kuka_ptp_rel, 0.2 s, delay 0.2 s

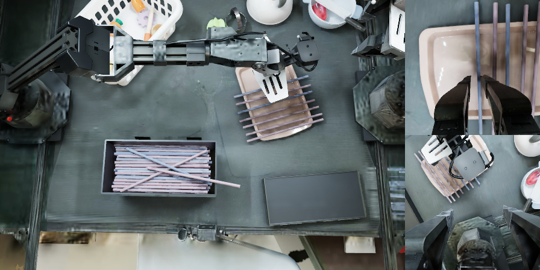R joints -20 -44 29 2 84 -3, 54 -279 278, 10 34 -94, 96 -27 0, 62. L joints 4 51 -44 6 64 -16, 57 -159 42, 11 -31 -95, -96 -29 -1, 12. Camera -250 -8 838, 21 3 -98, 1 -100 -3

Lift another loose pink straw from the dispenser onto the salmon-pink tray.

L: PTP_REL {A1 -0.01, A2 0.42, A3 -0.70, A4 -0.01, A5 0.36, A6 0.02}
L: GRIP(11.8)
